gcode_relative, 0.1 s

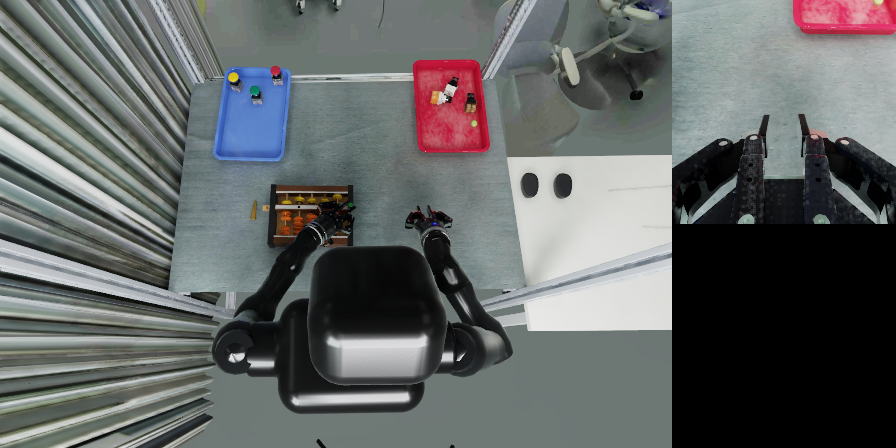R 402 -233 118, 74 1 -67, 2 -100 0, 29. L 432 -7 58, 66 -60 -46, -67 -74 -1, 27. Camera 8 14 1247, 30 2 -96, 1 -100 -2

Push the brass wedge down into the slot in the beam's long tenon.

T1 G91 G1 X0.0 Y0.0 Z0.0 A0.0 B0.0 C0.0 S29.3
T2 G91 G1 X-0.1 Y1.3 Z14.2 A0.0 B0.1 C0.1 S29.4
